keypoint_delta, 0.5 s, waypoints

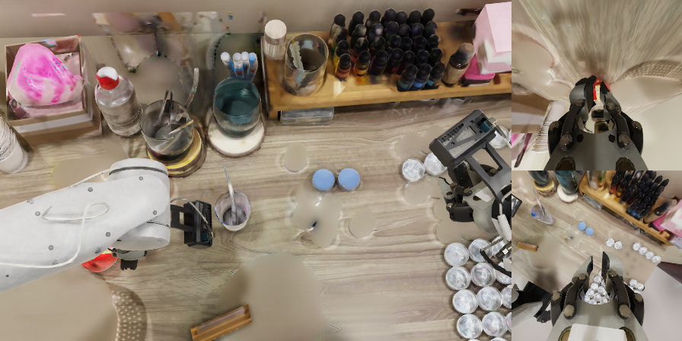R 253 800 247, -38 76 52, 81 0 59, 15. L -202 987 193, -24 97 -2, 6 0 -100, 5. Camera 1032, 0 95 31, 100 0 0

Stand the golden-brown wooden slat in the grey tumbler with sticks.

R500500500505500502497500497 L500455500500500505500500495
